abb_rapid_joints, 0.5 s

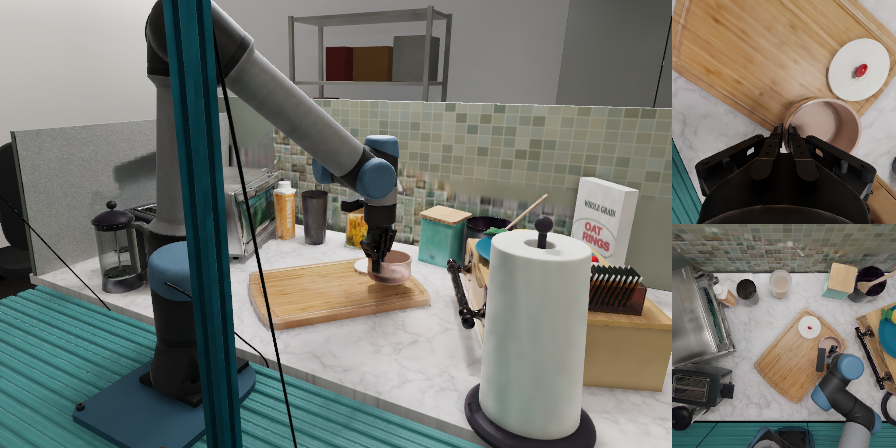R joints -218 -84 124 -130 -90 -120, 436 -167 103, 0 0 -100, 99 -13 0, 7. Camera -510 -578 527, 83 46 -30, 49 -87 0
MoveAbsJ [-217.6,-84.0,123.6,-129.7,-89.9,-119.8], vmax, fine, tool0;
g_MoveTo 6.9;

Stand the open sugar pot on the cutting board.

MoveAbsJ [-217.6,-81.4,125.1,-133.8,-89.9,-119.8], vmax, fine, tool0;
g_MoveTo 0.1;
